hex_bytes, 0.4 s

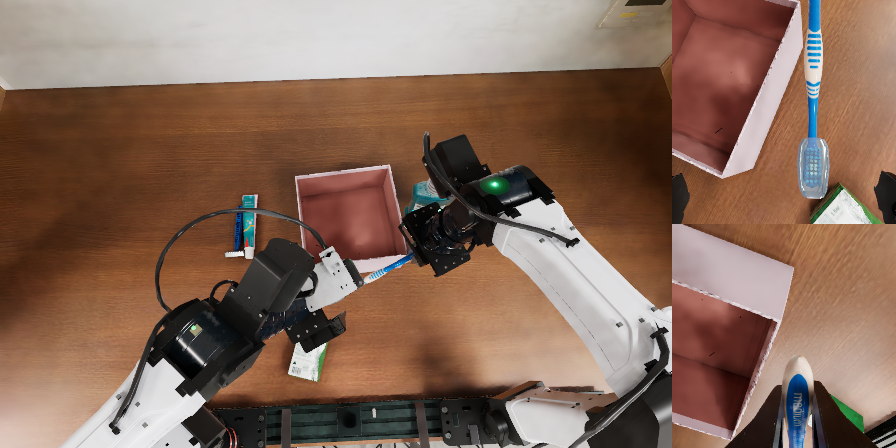R 127 643 202, -28 96 -1, 47 12 -88, 13. L -24 607 139, 45 80 40, 50 15 -86, 94. Camera 794, -1 93 37, 100 1 0

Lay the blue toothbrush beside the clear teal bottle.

C178E16556557D7899FFF65470B6E880A8167EE00D
